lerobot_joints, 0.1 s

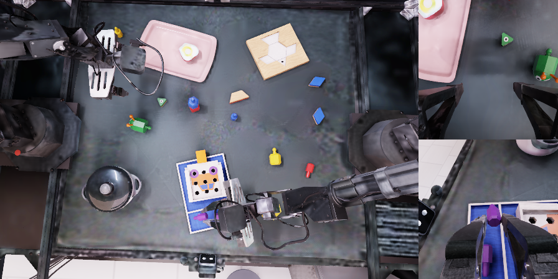R joints 26 19 35 24 -27 -15, -196 9 52, -22 84 -49, 97 25 -1, 16. L joints 34 -16 47 -8 45 40, 143 228 90, 5 -25 -97, -100 3 -6, 69. Camera -104 4 708, 15 1 -99, 4 -100 0
{"right_j1.pos": 26.2, "right_j2.pos": 19.0, "right_j3.pos": 35.0, "right_j4.pos": 23.6, "right_j5.pos": -27.5, "right_j6.pos": -15.0, "right_grip.pos": 23, "left_j1.pos": 34.1, "left_j2.pos": -16.2, "left_j3.pos": 47.5, "left_j4.pos": -7.7, "left_j5.pos": 44.6, "left_j6.pos": 40.0, "left_grip.pos": 100}

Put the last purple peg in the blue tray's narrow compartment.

{"right_j1.pos": 27.6, "right_j2.pos": 22.1, "right_j3.pos": 35.4, "right_j4.pos": 23.1, "right_j5.pos": -31.1, "right_j6.pos": -13.7, "right_grip.pos": 1, "left_j1.pos": 34.1, "left_j2.pos": -16.2, "left_j3.pos": 47.5, "left_j4.pos": -7.7, "left_j5.pos": 44.6, "left_j6.pos": 40.0, "left_grip.pos": 100}
